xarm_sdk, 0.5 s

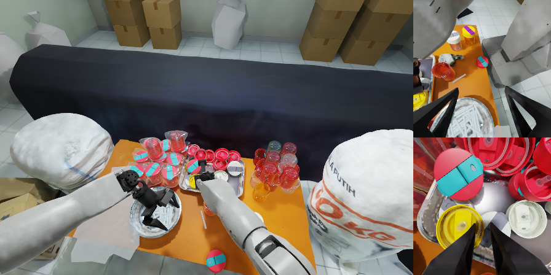R 646 81 56, 50 9 -86, 18 -98 0, 28. L 389 196 255, -35 -65 -67, -92 36 13, 89. Base. Camera 158 60 965, 66 1 -75, 0 -100 0
right.set_servo_cartesian([646.5, 81.2, 56.2, -179.9, -30.3, 10.5])
right.set_gripper_position(263)
left.set_servo_cartesian([389.3, 195.8, 255.3, 169.3, -46.7, -103.5])
left.set_gripper_position(839)
base.move(0.0, 0.0, 0.0)

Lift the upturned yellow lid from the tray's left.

right.set_servo_cartesian([649.3, 77.5, 57.6, -180.6, -30.3, 10.3])
right.set_gripper_position(0)
left.set_servo_cartesian([389.3, 195.8, 255.2, 169.4, -46.7, -103.6])
left.set_gripper_position(850)
